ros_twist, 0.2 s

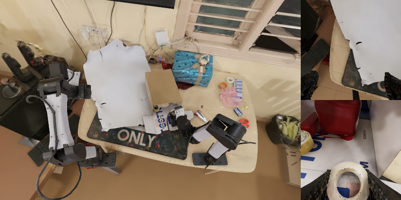R 288 -138 36, 86 24 -44, 28 -96 2, 50. L 274 379 299, 45 0 -89, 2 -100 1, 94. Camera -152 44 977, 50 -2 -87, -1 -100 2

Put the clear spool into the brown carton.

right_twist: {linear: {x: 0.006, y: -0.012, z: -0.025}, angular: {x: -0.06, y: 0.06, z: -0.10}}
right_gripper: {position: 0.044}
left_twist: {linear: {x: 0.000, y: 0.000, z: 0.000}, angular: {x: 0.00, y: 0.00, z: 0.00}}
left_gripper: {position: 0.094}
